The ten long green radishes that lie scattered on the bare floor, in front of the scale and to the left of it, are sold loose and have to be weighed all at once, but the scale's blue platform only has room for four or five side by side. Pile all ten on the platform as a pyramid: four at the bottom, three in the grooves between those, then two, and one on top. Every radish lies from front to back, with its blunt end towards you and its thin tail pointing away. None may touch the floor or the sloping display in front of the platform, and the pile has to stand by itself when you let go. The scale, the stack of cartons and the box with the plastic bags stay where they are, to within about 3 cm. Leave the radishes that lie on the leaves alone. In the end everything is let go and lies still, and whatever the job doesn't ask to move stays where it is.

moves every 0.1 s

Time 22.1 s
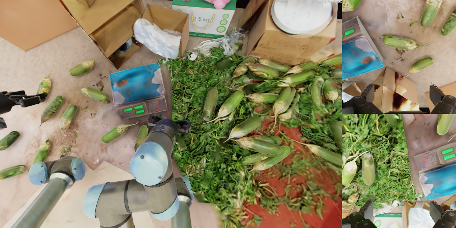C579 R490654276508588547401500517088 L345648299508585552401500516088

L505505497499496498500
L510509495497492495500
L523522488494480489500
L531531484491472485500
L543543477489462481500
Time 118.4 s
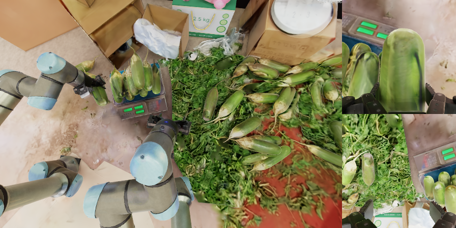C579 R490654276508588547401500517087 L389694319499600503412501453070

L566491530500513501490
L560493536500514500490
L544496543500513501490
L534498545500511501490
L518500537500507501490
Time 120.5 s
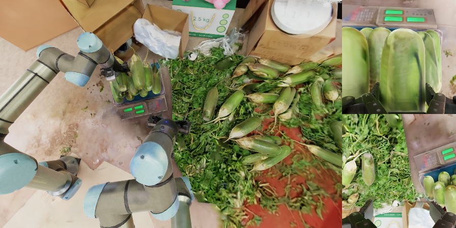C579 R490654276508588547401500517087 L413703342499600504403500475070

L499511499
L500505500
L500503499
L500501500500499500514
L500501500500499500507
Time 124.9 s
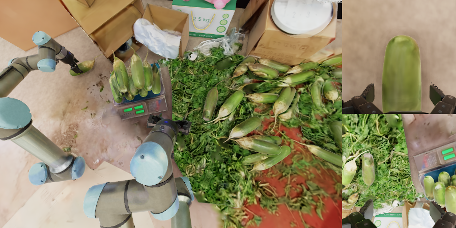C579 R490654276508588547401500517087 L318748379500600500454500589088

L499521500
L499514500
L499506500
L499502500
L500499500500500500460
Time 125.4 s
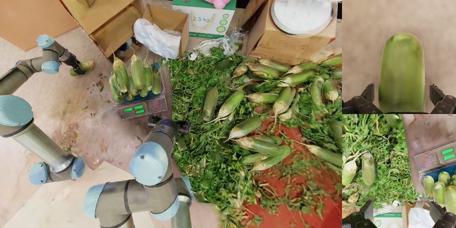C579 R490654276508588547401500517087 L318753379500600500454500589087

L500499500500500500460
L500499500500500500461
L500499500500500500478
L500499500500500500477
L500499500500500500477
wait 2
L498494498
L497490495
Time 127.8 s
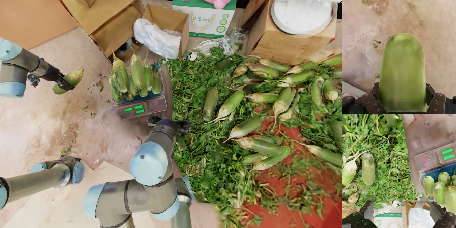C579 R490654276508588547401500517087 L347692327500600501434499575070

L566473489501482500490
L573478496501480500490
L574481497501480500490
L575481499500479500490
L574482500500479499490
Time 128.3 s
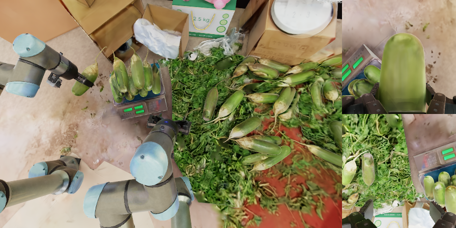C579 R490654276508588547401500517087 L380682325499600502414498551070

L572485507501476499490
L571489514501473499490
L568495526501468500490
L566499534501465499490
L558502538501466499490
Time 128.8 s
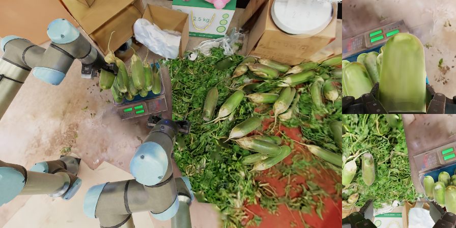C579 R490654276508588547401500517087 L411678335499600504400499506070

L552503535501469499490
L536503526500478499490
L525503517500485500490
L510502508500493500490
L505501503
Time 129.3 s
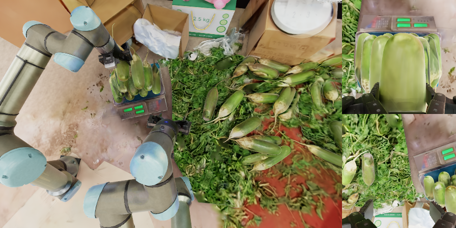C579 R490654276508588547401500517087 L424679344499600504403499478070

hold
hold
hold
L501505500
L501510500
L500521500
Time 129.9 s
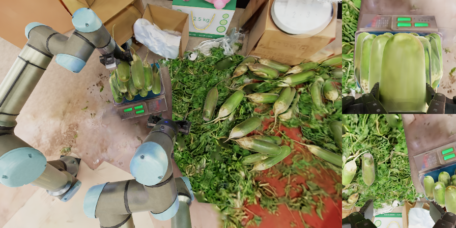C579 R490654276508588547401500517087 L424681345498600504403499477070

L500528500
L500528500
L500524500
L500515500
L500510500
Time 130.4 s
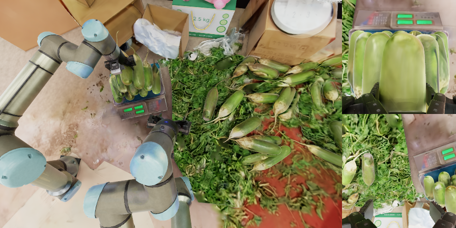C579 R490654276508588547401500517087 L424692345498600504403499477070

L500503500
hold
L500501500500500500514
L500500500500500500507
L500500500500500500507
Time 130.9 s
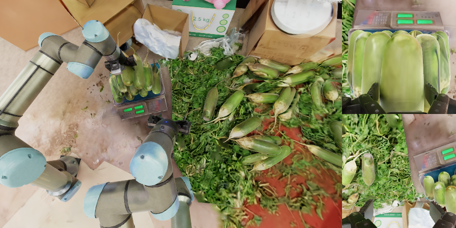C579 R490654276508588547401500517087 L424692345499600504403499477077

hold
hold
hold
hold
L500496500
L500491500
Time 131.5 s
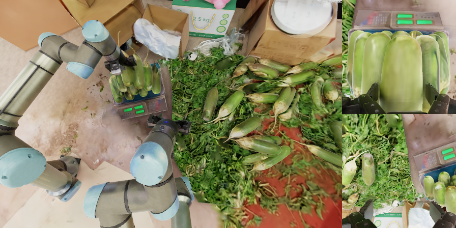C579 R490654276508588547401500517087 L424692344498600504403499477077

L500479500
L499470499
L492465494
L484467489
L470475480499500499511
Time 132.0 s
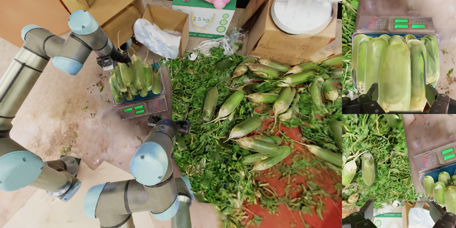C579 R490654276508588547401500517087 L420679342499600504403499477077

L462483474499500499511
L454489467499500499511
L452491466499500500500
L450492465
L451493465
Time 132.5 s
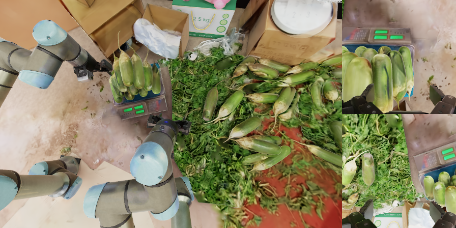C579 R490654276508588547401500517087 L399674327499600502403499477088

L451492465499500499500
L451493465
L455493469498500500500
L460495471
L472496481
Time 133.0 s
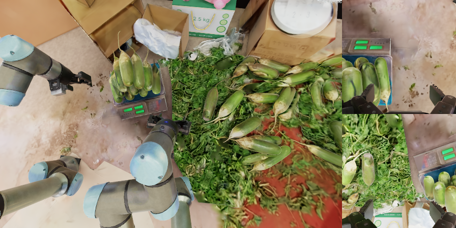C579 R490654276508588547401500517087 L379670312499600500403499477088

L480498486
L492499495
L496500497
hold
hold
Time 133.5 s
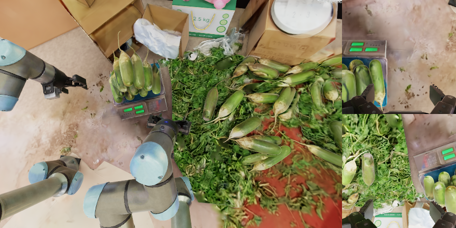C579 R490654276508588547401500517087 L376670310499600500403499477088

hold
hold
hold
hold
hold
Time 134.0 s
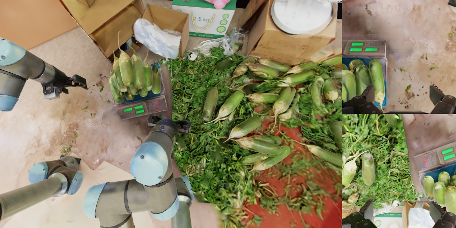C579 R490654276508588547401500517087 L376670310499600500403499477088

hold
hold
hold
hold
hold
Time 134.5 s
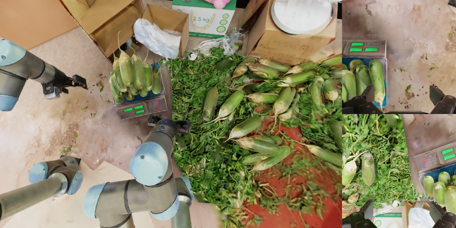C579 R490654276508588547401500517087 L376670310499600500403499477088

done
